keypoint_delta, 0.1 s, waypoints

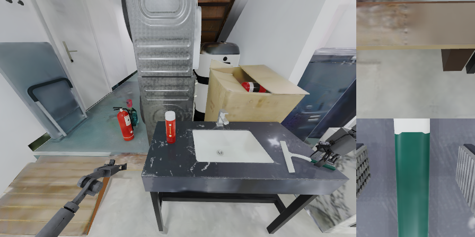R 738 534 434, -16 98 8, 49 1 87, 53. L -415 733 561, 3 64 77, 100 -1 -4, 81. Base. Camera 560, 0 53 85, 100 0 0

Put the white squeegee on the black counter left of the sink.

R498506501525501543476500457 L500500500 B500500500
